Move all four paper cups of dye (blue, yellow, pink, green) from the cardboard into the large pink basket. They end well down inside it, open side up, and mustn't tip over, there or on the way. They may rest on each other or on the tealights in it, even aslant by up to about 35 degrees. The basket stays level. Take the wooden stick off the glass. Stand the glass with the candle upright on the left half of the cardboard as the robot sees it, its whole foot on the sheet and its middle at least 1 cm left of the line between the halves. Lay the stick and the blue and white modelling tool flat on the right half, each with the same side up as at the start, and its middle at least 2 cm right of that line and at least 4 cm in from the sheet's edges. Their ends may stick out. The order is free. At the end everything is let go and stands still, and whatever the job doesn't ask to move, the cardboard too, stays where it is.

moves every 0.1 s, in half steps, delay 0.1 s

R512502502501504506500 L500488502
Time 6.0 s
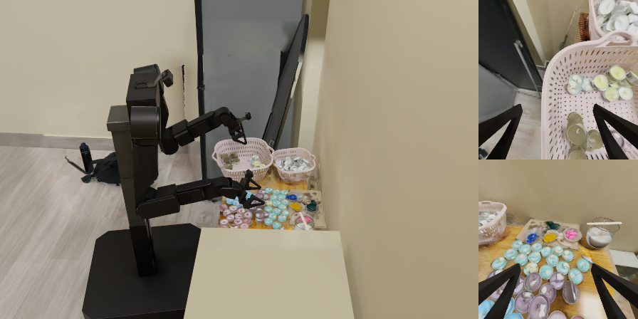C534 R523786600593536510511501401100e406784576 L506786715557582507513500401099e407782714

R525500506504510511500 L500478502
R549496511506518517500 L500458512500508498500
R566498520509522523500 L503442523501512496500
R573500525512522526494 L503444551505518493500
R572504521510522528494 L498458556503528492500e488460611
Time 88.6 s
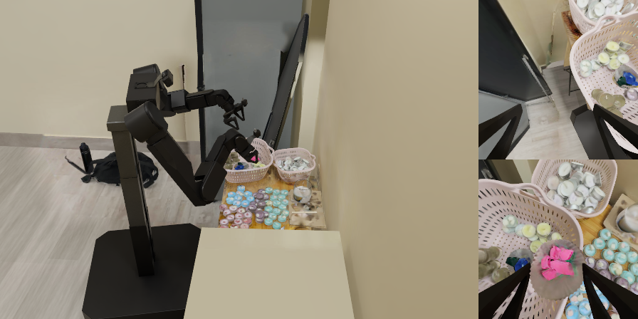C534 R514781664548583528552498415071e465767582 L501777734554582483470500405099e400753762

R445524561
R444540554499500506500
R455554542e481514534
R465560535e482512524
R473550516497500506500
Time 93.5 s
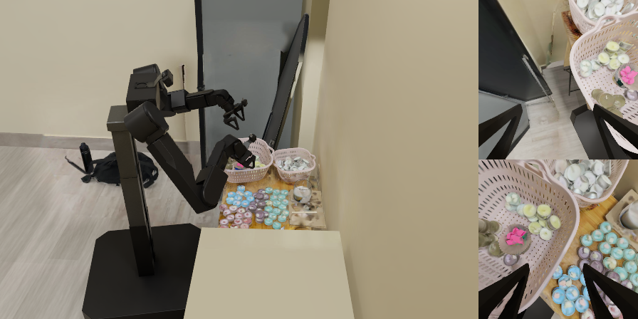C534 R509783651539585535565501424074e469757562 L501777734554582483470500405099e400753762

R528484431499496494495
R529482438501498494500
R527486437501500496495
R526492435
R526496435500504498495
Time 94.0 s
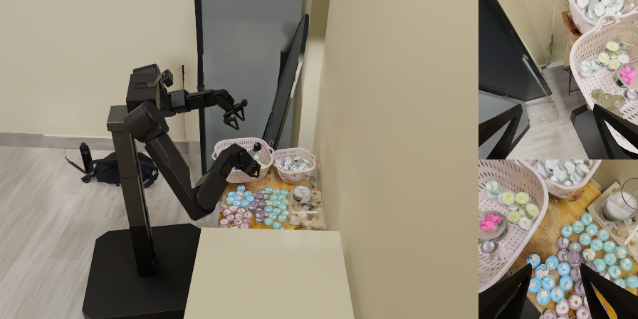C534 R515783634538585535568500426067e466750546 L501777734554582483470500405099e400753762

R524506431
R522514430500504500495
R527518425498506500500
R527516425498508502495
R527516427498508502500
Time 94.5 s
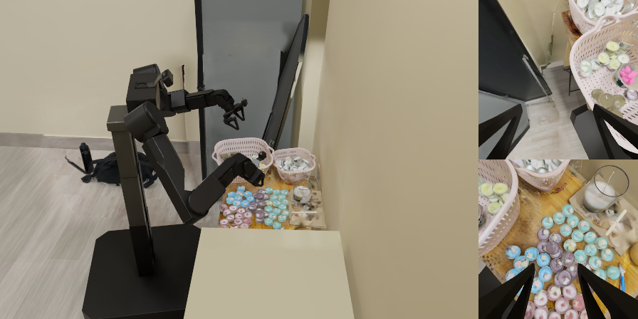C534 R520785617539585535566501425059e460743534 L501777734554582483470500405099e400753762

R527516425498506500495
R525518423498506502500
R528518421496508501495
R529516425496506499500
R527516427498506502495
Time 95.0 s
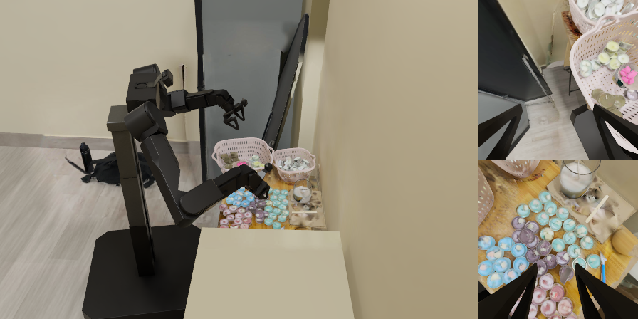C534 R524788602540586533565500424052e456737526 L501777734554582483470500405099e400753762

R525518423498508502500e479488479
R528518421498508500495e479490481
R525518423498506502500
R526518421498506502495
R532514420498508500500
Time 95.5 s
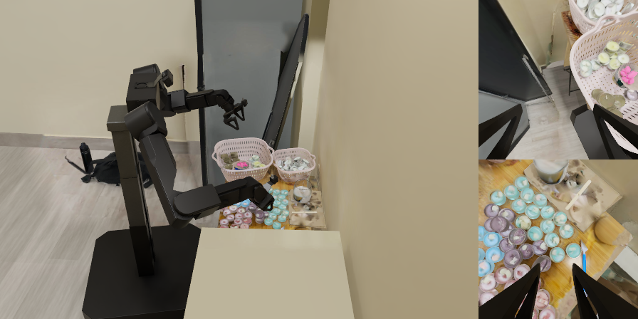C534 R529792586539586532563500423044e452734522 L501777734554582483470500405099e400753762

R529520423498508502495
R526522435498508500500
R521514455498506500500
R514518474
R512524486
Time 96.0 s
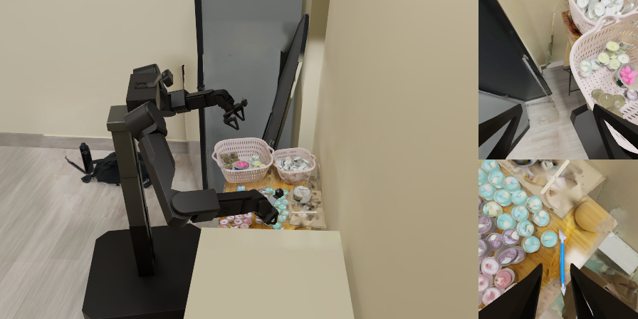C534 R533797572539587530561500420039e450731520 L501777734554582483470500405099e400753762

R509530491
R506528499
R503526510
R500528516
R500528516
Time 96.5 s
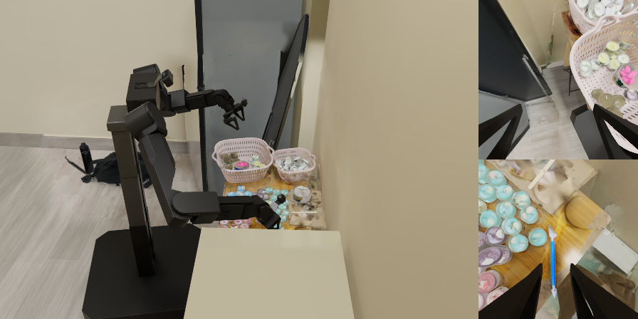C534 R535801568541586529559499419039e451732520 L501777734554582483470500405099e400753762

R498528516
R498528516
R496526516
R494522515
R494516515
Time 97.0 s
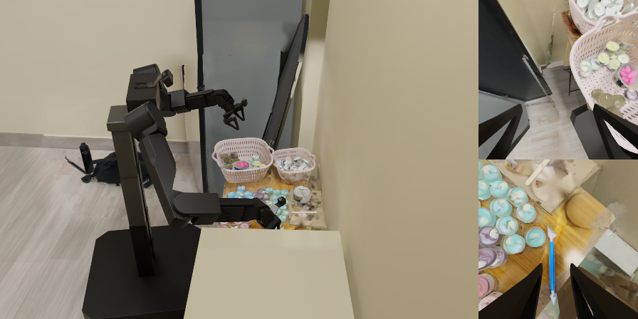C534 R535804568541586529559499419039e451733521 L501777734554582483470500405099e400753762

R495514518
R495512518
R495514518
R496510514
R499506506
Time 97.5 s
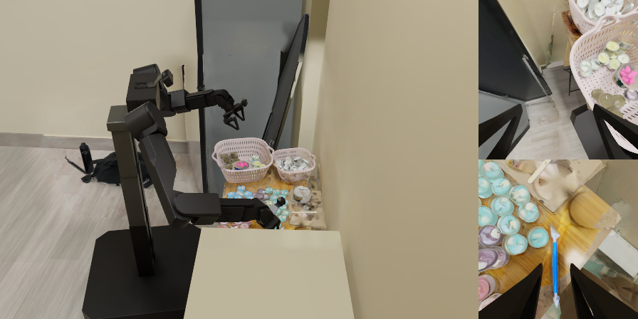C534 R535805570540587530560500420039e452734522 L501777734554582483470500405099e400753762

hold
hold
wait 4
R498512498
R496522497
R494528497500498502500
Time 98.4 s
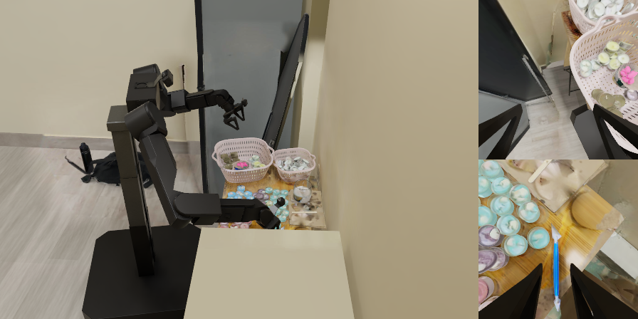C534 R535807570541586530560499420039e452734522 L501777734554582483470500405099e400753762

R492526497
R497518495
R499516496
R498518498
R496520499
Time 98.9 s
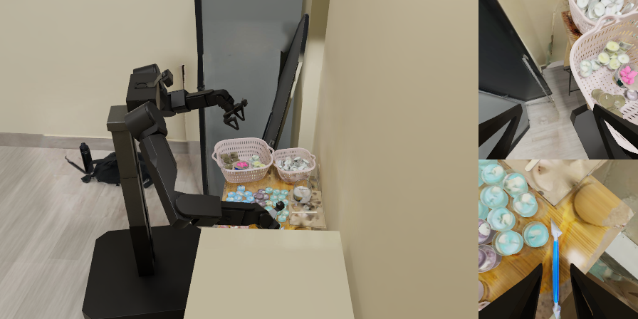C534 R534811570540587530561500421039e453736523 L501777734554582483470500405099e400753762

R496516499
R496510497
R496506497
hold
hold
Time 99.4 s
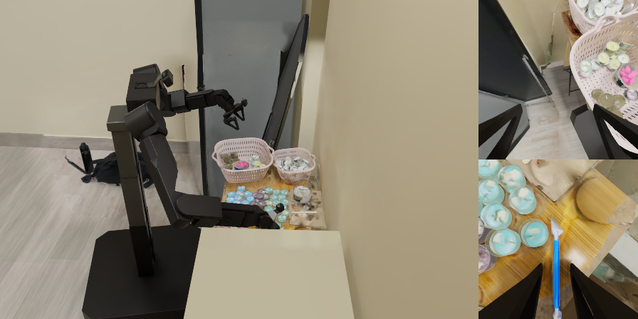C534 R534814570540587530561500421039e453737524 L501777734554582483470500405099e400753762

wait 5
R500500498500500500494
R500500498500500500494
R500500498500500500488
R500498500500500500488
R500498500500500500488
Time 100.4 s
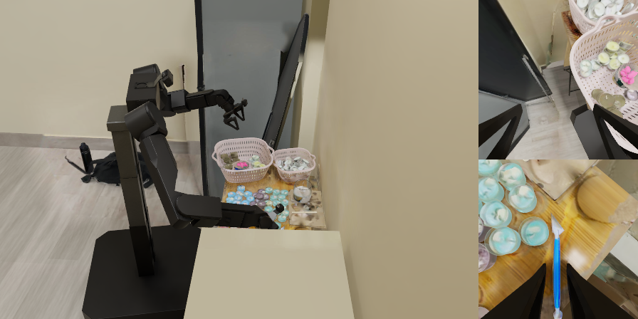C534 R534814569539587530561500421025e453737524 L501777734554582483470500405099e400753762

R502498500500500500488
R500498500500500500490
R502498500500500500493
R502498500500500500494
R502498500500500498495
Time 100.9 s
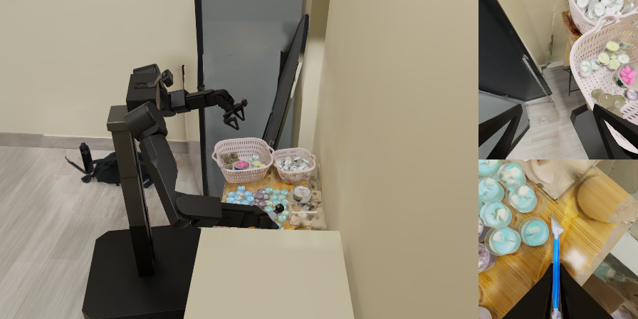C534 R534814569539587530561500421009e453737524 L501777734554582483470500405099e400753762

R502498500500500498495
R500500500500500500504
hold
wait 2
R500478500
R500458500
